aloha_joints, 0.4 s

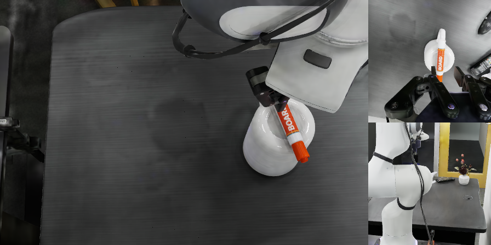R joints 14 17 -12 -110 4 128 74, 622 31 203, 1 2 -100, 97 25 2, 40. Camera 468 -200 760, 3 35 -94, 100 -7 1
[0.247, 0.303, -0.214, -1.912, 0.074, 2.231, 1.300, 0.45]

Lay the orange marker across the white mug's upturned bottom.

[0.252, 0.302, -0.219, -1.880, 0.042, 2.186, 1.312, 0.45]
